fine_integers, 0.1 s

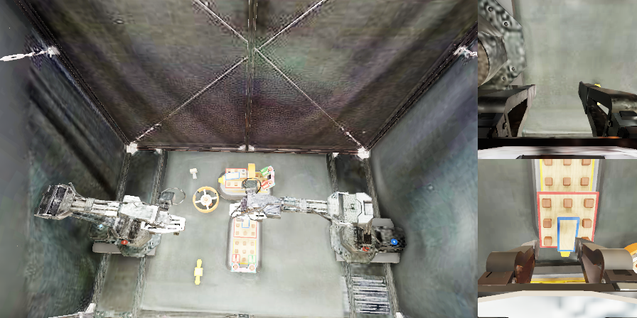R 38 -13 174, -1 -2 -100, 2 100 -2, 45. L -21 295 178, -2 1 -100, -1 -100 -1, 52. Camera -219 19 1228, 44 2 -90, 3 -100 0
3819,-1291,17370,-343,-31314,279,4536,-2136,29519,17833,-31356,221,352,5227

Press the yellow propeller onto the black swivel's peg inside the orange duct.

3266,-4026,19816,-347,-31361,112,4592,-3777,26982,16879,-31461,332,526,5260
